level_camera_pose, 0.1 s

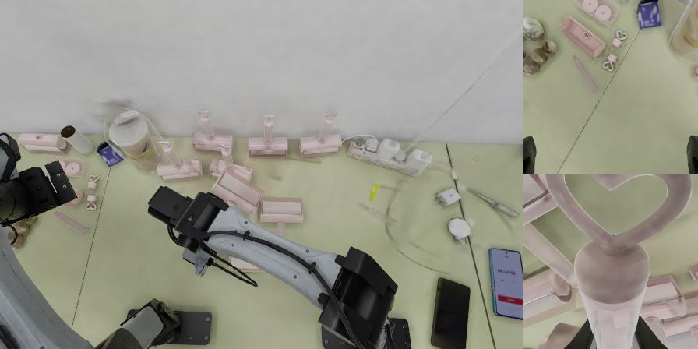R -90 678 178, 4 94 34, -89 -12 44, 20. L -393 497 170, -29 88 37, 87 8 49, 98. Camera 811, 0 92 39, 100 0 0
R477670294504594534411488544020 L402624293471588537587508549098

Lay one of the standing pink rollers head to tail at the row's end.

R478676291520593531404513524000
